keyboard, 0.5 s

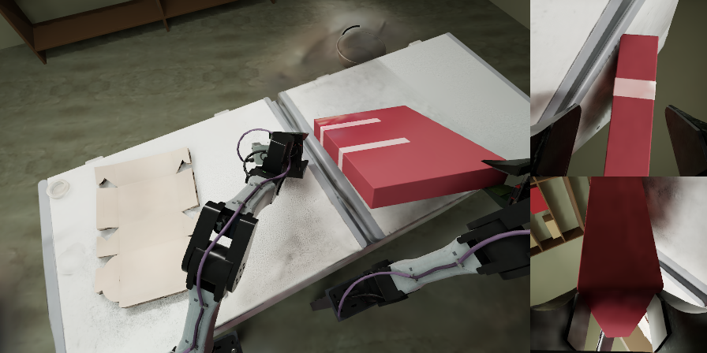R 516 570 307, -30 53 79, 11 84 -52, 52. L 119 718 472, 36 53 77, -6 -81 58, 87. Camera 793, 0 89 46, 100 0 0

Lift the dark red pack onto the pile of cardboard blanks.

R> d1 r1 s1 x34 L> d1
